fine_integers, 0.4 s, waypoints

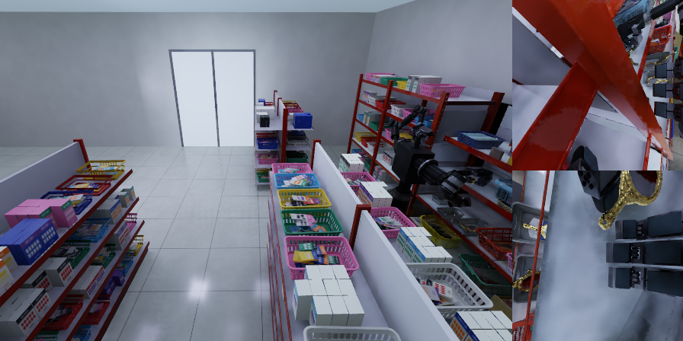R 523 17 366, 0 0 -100, -91 42 0, 11, tips -111 -70 127, -97 -96 122, -64 -102 118, -42 -121 111. L 289 513 598, 94 1 -34, -9 -95 -30, 114, tips -112 41 144, -161 175 130, -136 196 130, -109 215 121. Camera -1216 -2143 1437, -9 90 -43, 100 10 0
52306,1717,36627,-16944,26412,15,1079,-11108,-6980,12694,-9656,-9572,12202,-6398,-10185,11769,-4229,-12060,11104,28861,51324,59757,-23967,3673,-16801,11400,-11162,4144,14402,-16122,17469,12958,-13560,19636,12955,-10897,21506,12147

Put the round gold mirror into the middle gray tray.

51030,495,39327,-16953,26373,125,960,-11126,-6965,12705,-9730,-9657,12186,-6395,-10181,11767,-4216,-12041,11095,28876,51327,59760,-23966,3670,-16803,11400,-11152,4138,14406,-16063,17405,12993,-13538,19612,12968,-10857,21457,12173
